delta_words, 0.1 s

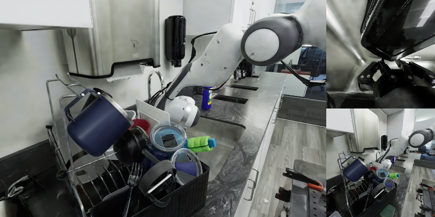R -17 547 684, -37 85 -38, 79 7 -61, 46. Camera 586, 0 35 94, 100 0 0

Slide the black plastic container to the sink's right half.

R right 30 up 3 away 25 tipaway 1 tipright 1 open 1
